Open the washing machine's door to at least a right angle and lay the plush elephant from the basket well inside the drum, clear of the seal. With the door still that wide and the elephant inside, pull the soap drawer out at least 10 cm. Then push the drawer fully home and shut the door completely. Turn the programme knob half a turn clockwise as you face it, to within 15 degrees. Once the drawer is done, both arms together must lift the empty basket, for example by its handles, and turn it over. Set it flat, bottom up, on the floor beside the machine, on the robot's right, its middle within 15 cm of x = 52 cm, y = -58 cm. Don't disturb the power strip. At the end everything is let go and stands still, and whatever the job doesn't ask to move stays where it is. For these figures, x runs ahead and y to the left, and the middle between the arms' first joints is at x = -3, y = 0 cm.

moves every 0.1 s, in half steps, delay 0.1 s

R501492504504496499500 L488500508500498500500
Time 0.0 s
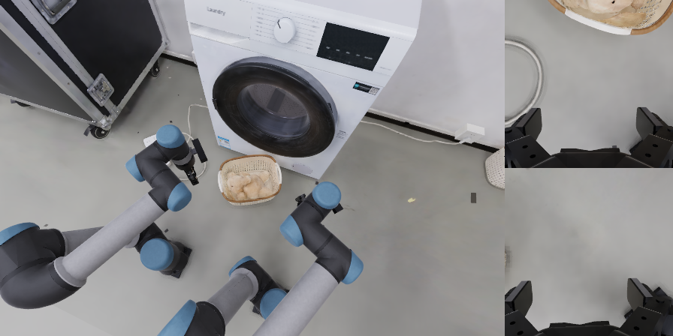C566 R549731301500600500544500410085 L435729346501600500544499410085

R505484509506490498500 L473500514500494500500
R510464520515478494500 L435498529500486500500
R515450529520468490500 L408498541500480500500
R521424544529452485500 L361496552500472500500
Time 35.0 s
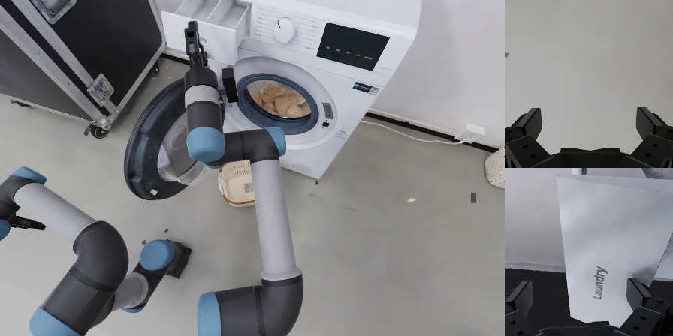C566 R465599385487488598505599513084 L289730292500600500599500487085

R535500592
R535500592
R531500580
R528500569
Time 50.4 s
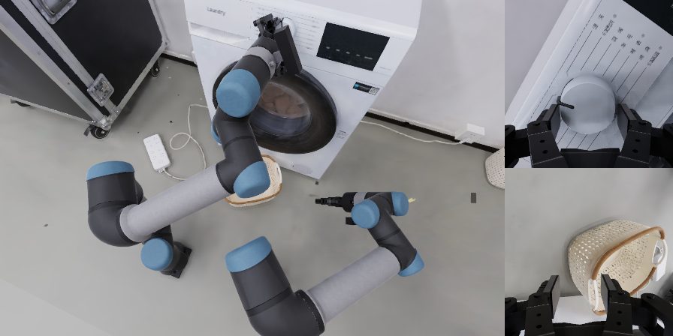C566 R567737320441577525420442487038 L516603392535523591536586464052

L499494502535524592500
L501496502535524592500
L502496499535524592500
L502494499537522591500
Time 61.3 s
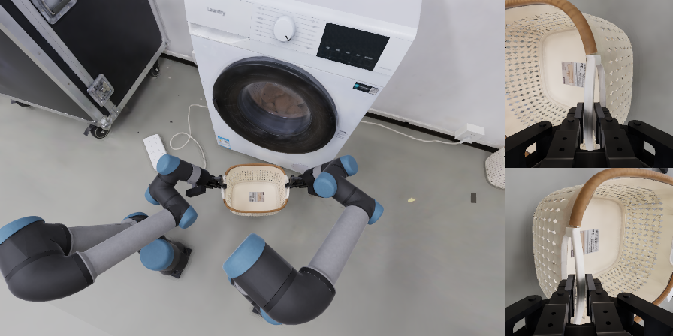C566 R538749340437578502422437500009 L466750340562579500421562500009

R573468429509514523491 L579460469509516474491
R590466422516514529491 L597462462513516465491
R598468420521512531491 L604468458514518463491
R608470419527510536491 L614472455517520458491
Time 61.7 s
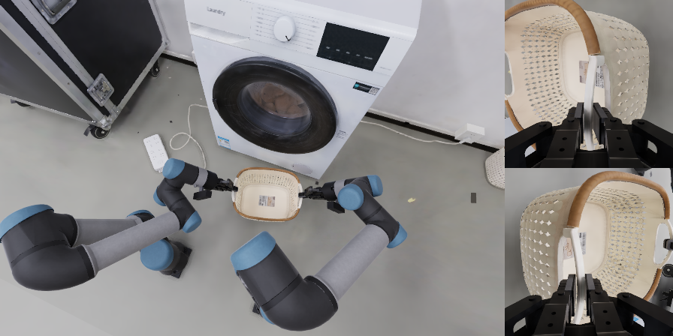C566 R552743327427567512433426502009 L481744334574567497434574512009

R612474418530510539491 L618474454518520455491
R615476421534506538491 L620476455520522453491
R615480423537504535491 L618480456520522453490
R610484433540500530491 L614486461521524457490
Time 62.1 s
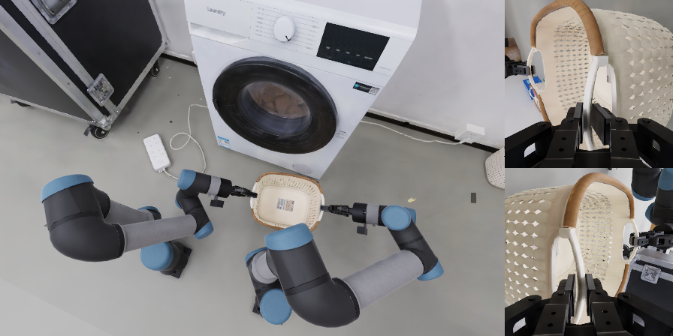C566 R572739312414544527452413489009 L502739326590544493460587528010

R607490436541500528490 L608490463523522458490
R597496447545498520490 L598494472530524460490
R590500451550498515490 L591498476537522462490
R585504457566496504490 L587502484554524462490
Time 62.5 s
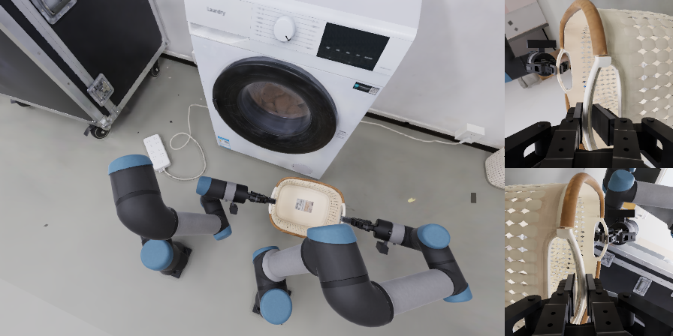C566 R590737301408520534468412465010 L521738320597521484489588547010

R584508457578496496490 L584504482567524458490
R580512459594492486490 L581510485584528453490
R578516461603490481490 L579512484593528453490
R577518463609488473490 L577516486601530454490
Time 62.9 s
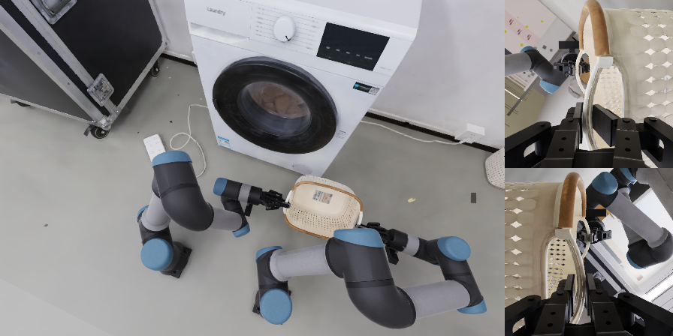C566 R603738294407504536468442425010 L536739316596504473520558579010

R573520465610486469490 L573516487604528456490
R570522468604486462490 L570520488602528458490
R568524470599484461490 L566522490599528461490
R566528475587482461490 L562524493591526470490
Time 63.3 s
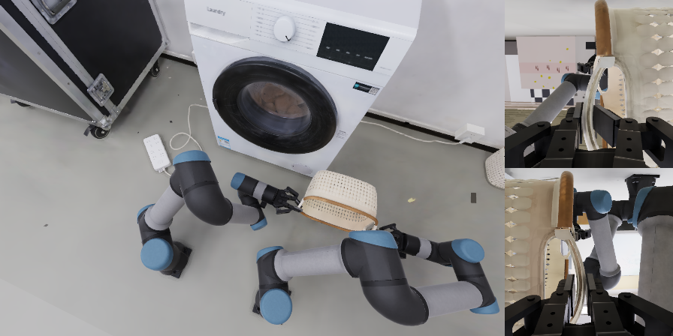C566 R616741288404501528472508404010 L550742313590501457543492590011

R562530478578480461490 L558526492584522474490
R566542491568480460490 L560538499576518480490
R571552502565480459490 L564548507574518483490
R578570519561480458490 L568564520573514487490
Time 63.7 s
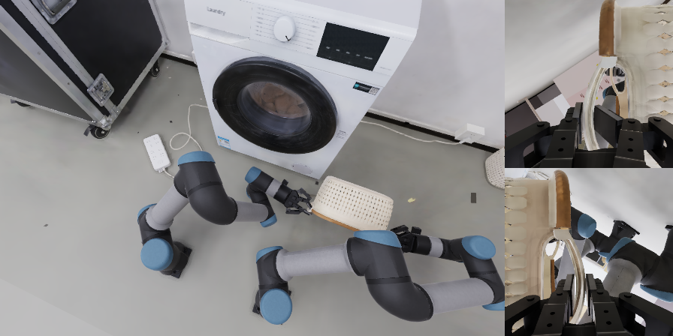C566 R627747286403512519491558419011 L561748312584513448550442565012

R581580529560480456490 L570576528574512489490
R583592543558482456490 L573590535571508494490
R583596549556484457490 L576596539570508497490
R578600555551486460490 L572600542564504498490
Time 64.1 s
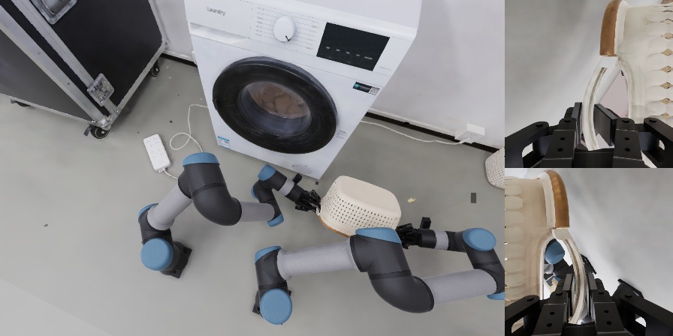C566 R641762292407532516519582446012 L574762317582532452549418528013

R574600556547488462490 L570600540560502499490
R563596553540490466490 L560596537551500502490
R555590549535492471490 L553592533545500504490
R540578537525496478490 L540580524532500503490
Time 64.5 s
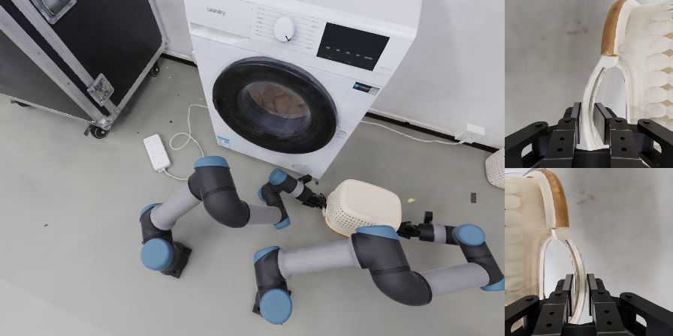C566 R654780301415548521542587473012 L585780325581548466549413496014

R530568527518498484490 L532570516525500501490
R519558515511500488490 L523558508517500501490
R515556510510498491490 L518554505513500501487
R508544506507500494490 L513542502509500502487
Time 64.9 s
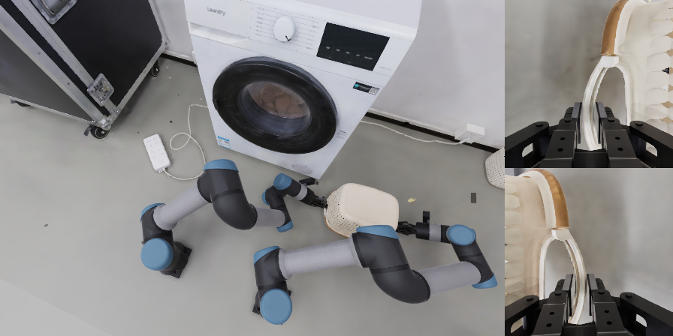C566 R659791306419553526551585484013 L590792329581553474551415483013

R505536505505500496490 L511532501506500500487
R503520503 L508514498
R502510501 L505506496
L505498496
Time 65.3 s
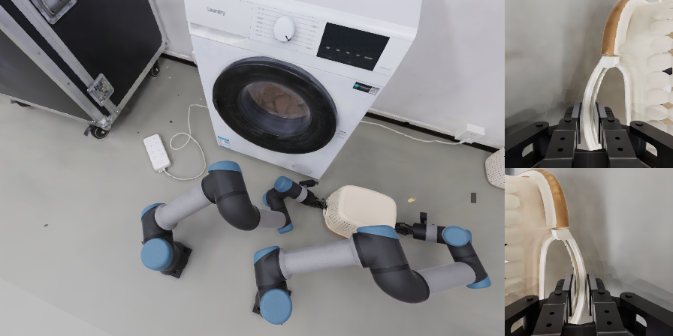C566 R660797306421555527553584486013 L591798329580555476551416481013

L505498496
L505498496
L505498496
L505498496
L505498496
L505498496
L505498496
L505498496
L505498496
L505498496
R500502500500500500514 L505498496
R502502499500500500509 L505498496
R506502498500500500509 L505498496
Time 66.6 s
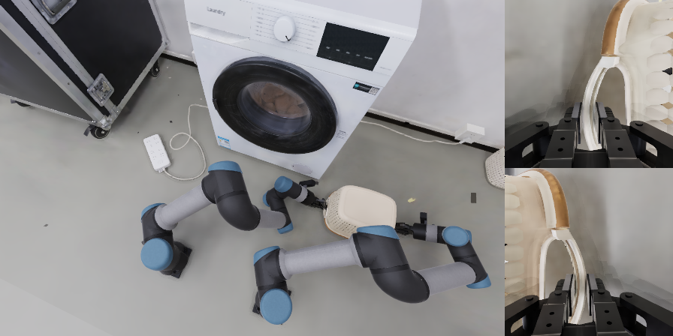C566 R660797306421555527553584486016 L591798329580555476551416481013

R510500497
R517500493 L501498498500500500514
R526500490 L500500500500500500508
R535490484 L494500502500500500508
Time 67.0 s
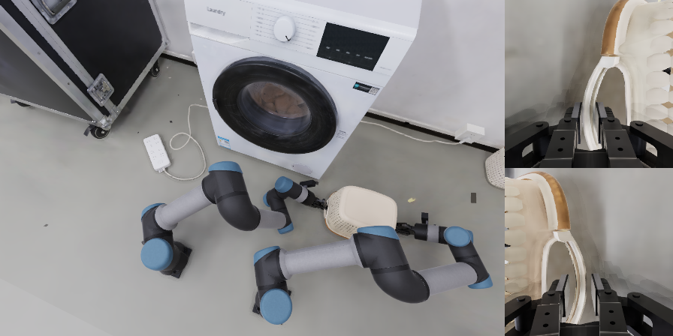C566 R662797306421555527553584486022 L591798329580555476551416481017

R536482481 L491498505
R530460473500500500523 L479498508
R524446466500500500523 L472494512
R513426459500500500540 L462484511
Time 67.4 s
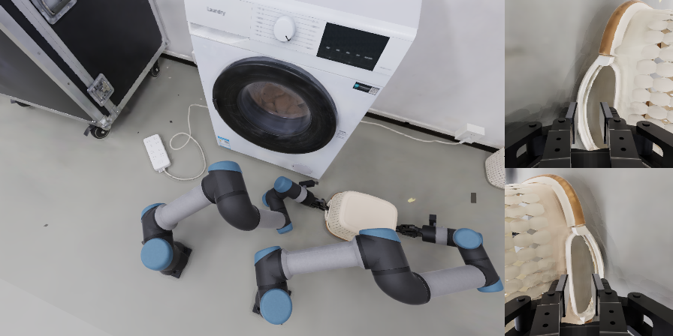C566 R668792302421554527553584486028 L590798329580555476551416480021

R506414455499500498540 L459474510
R498406455499500498540 L457452502500500500523
R495408454499500498529 L457438496500500500523
R496430466499500498518 L462418482500500500540
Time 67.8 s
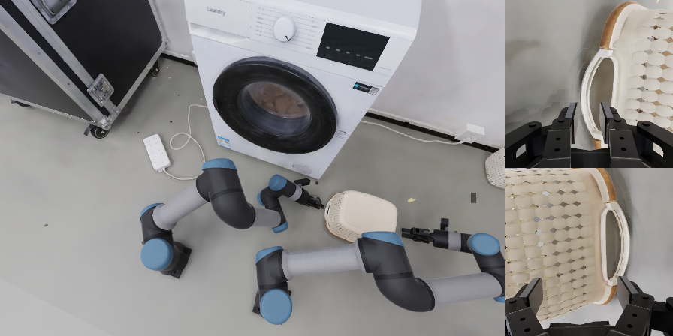C566 R668778295420554527552584486073 L583793329580555476551417480028

R499450475501500498506 L465410473500498500540
R501474487 L471406465500498500540
R502484491 L473408464500500500533
R501492498 L480432473500500500520
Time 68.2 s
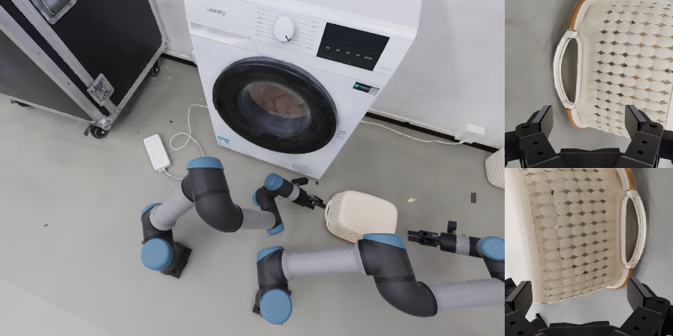C566 R667770291420554527552584487085 L578778324580555476551417480072

R501494498 L484452482500500500507
R501494498 L491480492
R501496498 L495488497
L496498501
